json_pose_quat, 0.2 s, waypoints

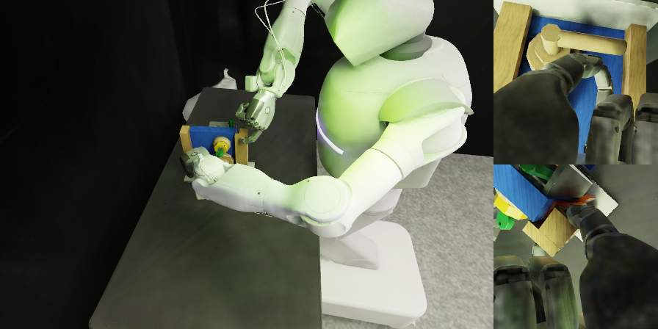R 415 -21 214, 64 -16 -75, -16 -98 7, 41, tips -53 -65 201, -52 -117 200, -29 -73 101, -9 -76 96, 11 -84 87. L 542 57 115, 5 -40 -92, 77 -57 29, 0, tips -37 93 187, -39 98 187, -23 80 98, -2 81 92, 15 86 84. Camera 364 727 826, 4 -70 -72, -100 -5 0
{"right": {"position": [0.415, -0.021, 0.214], "rotation": [0.059, 0.933, -0.065, 0.348], "gripper": 0.041, "thumb": [-0.053, -0.065, 0.201], "index": [-0.052, -0.117, 0.200], "middle": [-0.029, -0.073, 0.101], "ring": [-0.009, -0.076, 0.096], "little": [0.011, -0.084, 0.087]}, "left": {"position": [0.542, 0.057, 0.115], "rotation": [0.194, 0.883, 0.422, -0.066], "gripper": 0.000, "thumb": [-0.037, 0.093, 0.187], "index": [-0.039, 0.098, 0.187], "middle": [-0.023, 0.080, 0.098], "ring": [-0.002, 0.081, 0.092], "little": [0.015, 0.086, 0.084]}}

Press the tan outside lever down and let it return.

{"right": {"rotation": [0.059, 0.934, -0.065, 0.348], "gripper": 0.000, "thumb": [-0.053, -0.066, 0.200], "index": [-0.052, -0.116, 0.200]}, "left": {"position": [0.547, 0.052, 0.116], "rotation": [0.184, 0.882, 0.428, -0.072]}}
